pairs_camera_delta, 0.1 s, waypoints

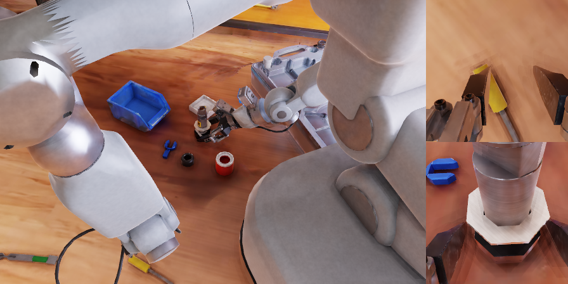R -36 -32 1162, -77 25 58, 25 -73 64, 74. L -175 251 857, -22 39 90, 81 -43 39, 39. Camera 867, 0 -66 -75

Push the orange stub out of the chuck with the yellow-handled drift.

R: position x=+1 y=+0 z=+0 rotation rx=+0.1 ry=+0.0 rz=-0.1 grip=+1 | L: position x=+8 y=+12 z=-11 rotation rx=+0.7 ry=-8.4 rz=-9.5 grip=-2
